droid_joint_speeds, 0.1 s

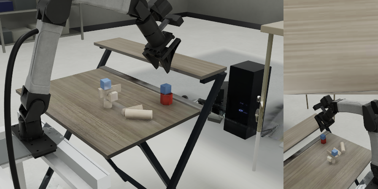R joints -7 108 92 -37 -4 -5, 462 -48 137, 61 0 -80, -1 -100 0, 55. Camera -283 -874 502, 58 72 -39, 78 -62 0

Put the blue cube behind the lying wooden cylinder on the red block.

[0.00, 0.00, 0.02, -0.03, 0.00, 0.00, 0.25]
